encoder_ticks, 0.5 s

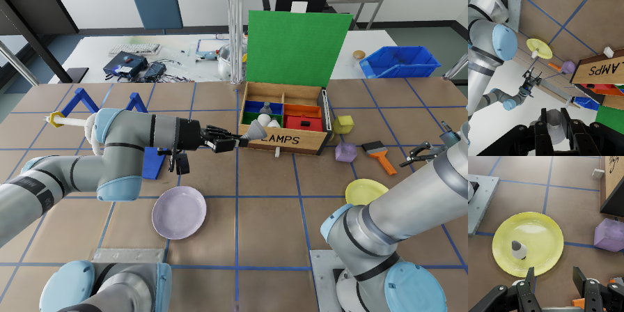R joints 29 -80 112 -89 -76 -163, 347 -577 121, -4 57 -82, 99 13 4, 58. L joints -90 -71 -140 -40 22 -142, 329 -10 326, 13 -93 -35, 83 29 -47, 23. Camera 1 -5 750, 55 3 -83, 1 -100 -2
2376,1139,3318,1030,1186,199,58,1023,1241,459,1592,2304,437,23

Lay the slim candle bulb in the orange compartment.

2192,1088,3436,1046,1211,210,58,1023,1241,459,1592,2304,437,0
